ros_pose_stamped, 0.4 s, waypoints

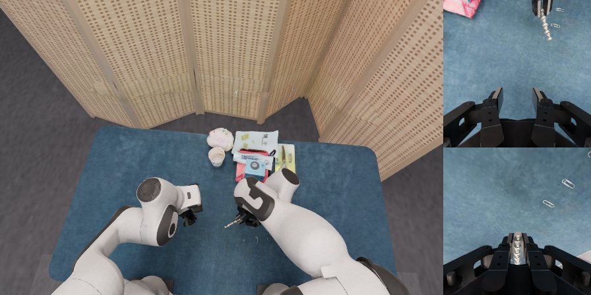R 294 -89 108, -25 42 -87, -86 -52 0, 12. L 297 95 191, 7 -25 -97, -97 -26 -1, 40. Camera 71 -30 1185, 44 3 -90, 6 -100 0
right_pose: {position: {x: 0.2935, y: -0.0890, z: 0.1082}, orientation: {x: -0.842, y: 0.475, z: 0.221, w: 0.127}}
right_gripper: {position: 0.0115}
left_pose: {position: {x: 0.2970, y: 0.0945, z: 0.1909}, orientation: {x: 0.786, y: -0.604, z: 0.105, w: 0.077}}
left_gripper: {position: 0.0405}

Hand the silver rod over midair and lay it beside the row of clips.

right_pose: {position: {x: 0.2478, y: -0.1361, z: 0.0903}, orientation: {x: -0.914, y: 0.312, z: 0.244, w: 0.086}}
right_gripper: {position: 0.0004}
left_pose: {position: {x: 0.2879, y: 0.1078, z: 0.1997}, orientation: {x: 0.790, y: -0.599, z: 0.104, w: 0.079}}
left_gripper: {position: 0.0402}
